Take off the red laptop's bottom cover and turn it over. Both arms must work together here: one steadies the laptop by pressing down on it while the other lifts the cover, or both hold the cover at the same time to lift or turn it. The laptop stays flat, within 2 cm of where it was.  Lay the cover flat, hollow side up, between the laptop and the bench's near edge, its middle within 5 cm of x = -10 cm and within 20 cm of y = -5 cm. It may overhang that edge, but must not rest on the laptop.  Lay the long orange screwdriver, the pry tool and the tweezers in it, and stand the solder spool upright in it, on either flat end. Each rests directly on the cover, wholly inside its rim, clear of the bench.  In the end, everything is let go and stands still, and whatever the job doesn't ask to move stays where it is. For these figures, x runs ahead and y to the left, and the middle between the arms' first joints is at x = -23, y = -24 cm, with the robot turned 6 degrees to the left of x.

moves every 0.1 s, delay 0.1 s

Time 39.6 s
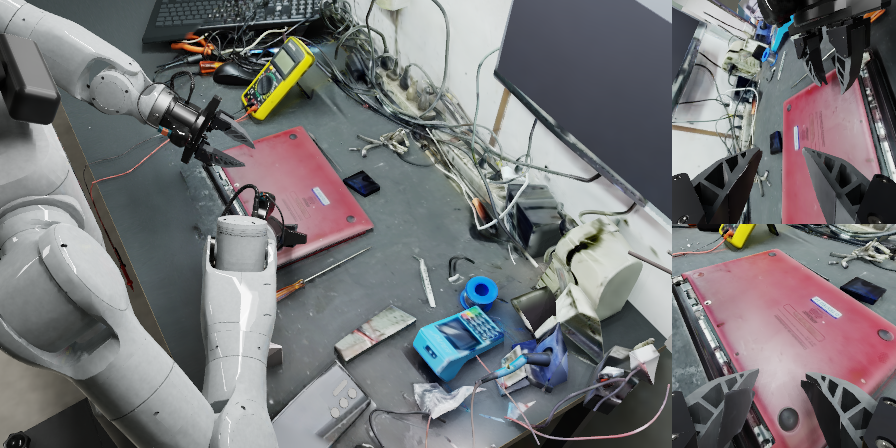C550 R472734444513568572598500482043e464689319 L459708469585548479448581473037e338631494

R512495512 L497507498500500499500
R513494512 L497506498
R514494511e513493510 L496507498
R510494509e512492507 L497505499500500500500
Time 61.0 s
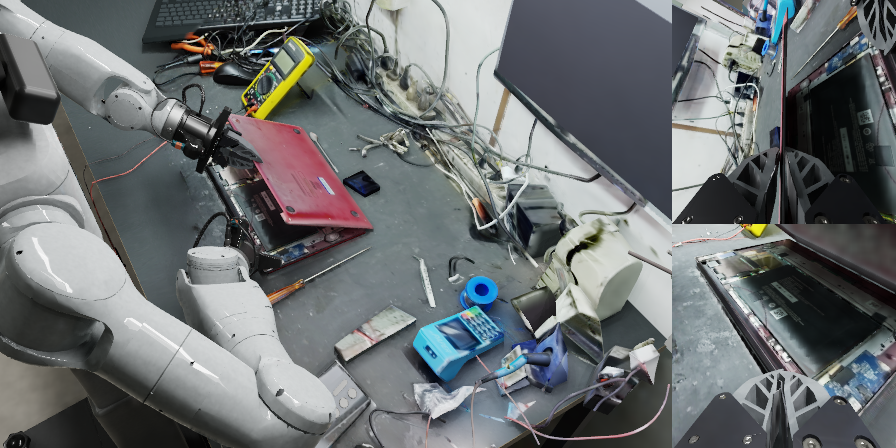C550 R460741437513565575599499483000e482670322 L464715472588544481453585475003e342640496

R498503498
R498503498
R499503499
R499503499
R498503498
R498503498
R499503499
R499503499 L500494500
R498503498 L500488500
R498503498 L501488500
R499503499 L500487499499500502498
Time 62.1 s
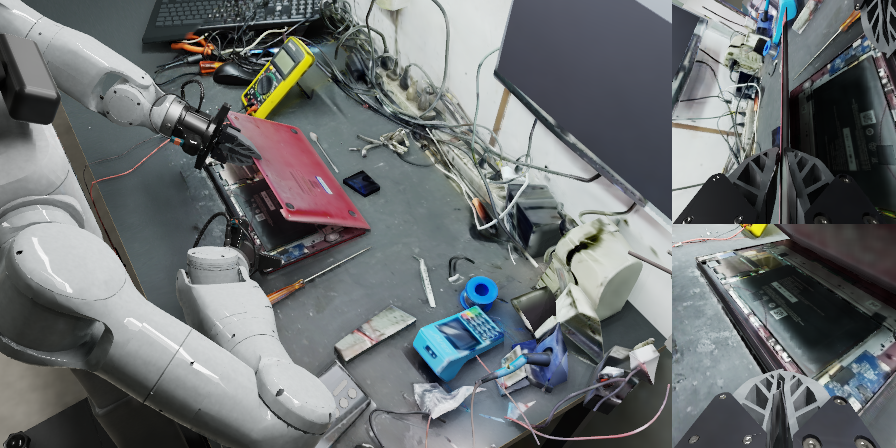C550 R460741437513565575599499483000e482670322 L463713472588544481452584475003e341638496

R499503499 L499485498497500504498
R498503498 L501482498498501504498
R499503498 L501483497498501504498
R499503499 L501483496497500503498
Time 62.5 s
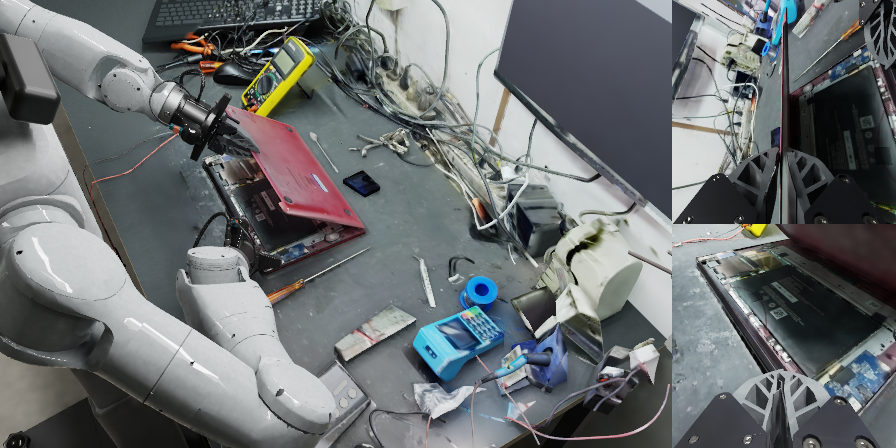C550 R460741437513565575599499483000e482670322 L463708471584550480446580472003e340635495

R498503499 L500483497498500503498
R498503498 L501489499
R499503498 L501488501498500502498
R499503498 L499487501496500506498
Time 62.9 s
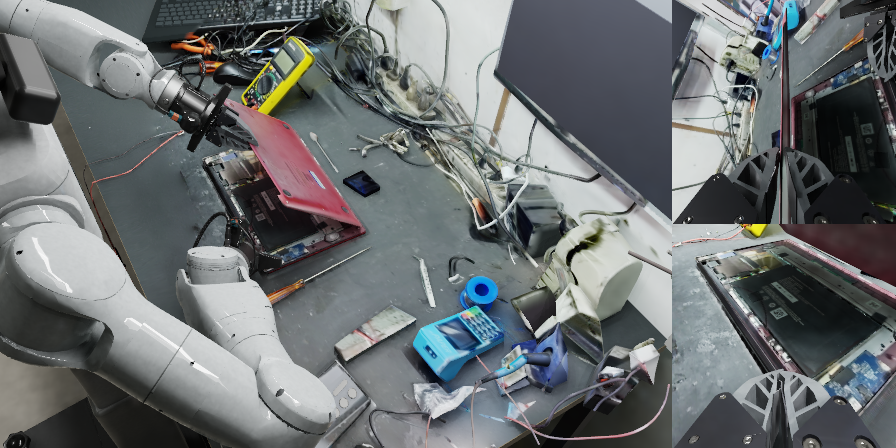C550 R460741437513565575599499483000e482670322 L462703471582553478442576470003e338632494

R499503498 L501482501497501506498
R499503498 L501482501497501505498
R498503498 L501488502
R499503498 L501489504499500503498
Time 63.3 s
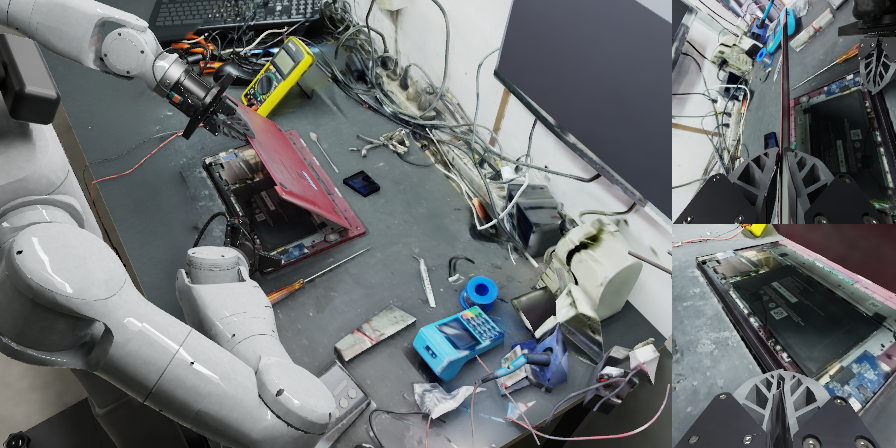C550 R460741437513565575599499483000e482670322 L461698471576559475435568466003e337631493

R499503498 L499488503497500507498
R499503498 L502483505497499507498
R499503498 L502486504497500505498
R497494497499499501500 L501484504496500507498
